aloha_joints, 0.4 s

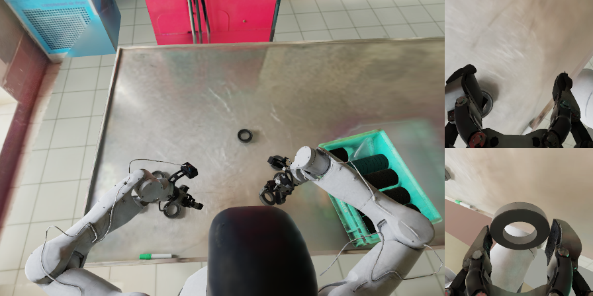R joints 12 -34 -11 -96 48 39 67, 374 -153 106, -19 53 -83, -18 -85 -50, 74. L joints 9 -29 -10 -108 -14 -4 -62, 378 143 101, 2 -55 -84, -68 -62 40, 93. Camera 72 38 1096, 47 -2 -88, -6 -100 -1
[0.159, -0.499, -0.169, -1.883, -0.246, -0.077, -1.082, 0.78, 0.203, -0.597, -0.193, -1.681, 0.836, 0.686, 1.175, 0.62]

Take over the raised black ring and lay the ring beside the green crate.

[0.073, -0.518, -0.085, -1.900, -0.044, 0.067, -1.313, 0.78, 0.346, -0.615, -0.351, -1.761, 0.479, 0.700, 1.248, 0.50]
